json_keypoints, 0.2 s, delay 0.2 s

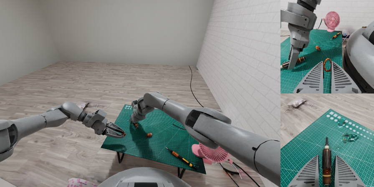R 667 72 24, 45 23 -87, 45 -89 0, 50. L 494 140 94, -3 -83 -56, -100 3 0, 24. Base. Camera 39 23 691, 84 0 -54, 1 -100 1
{"right": {"points": [613.9, 45.1, 127.5, 651.5, 103.8, 23.6, 683.5, 40.9, 23.6]}, "left": {"points": [497.5, 240.0, 160.8, 472.5, 141.1, 93.9, 516.4, 139.7, 94.0]}, "base": [0.0, 0.0, 0.000]}

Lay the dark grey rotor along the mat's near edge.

{"right": {"points": [612.8, 45.6, 126.8, 654.1, 97.1, 23.0, 678.8, 48.8, 23.0]}, "left": {"points": [497.6, 239.9, 160.8, 475.6, 141.0, 93.9, 513.1, 139.7, 93.9]}}
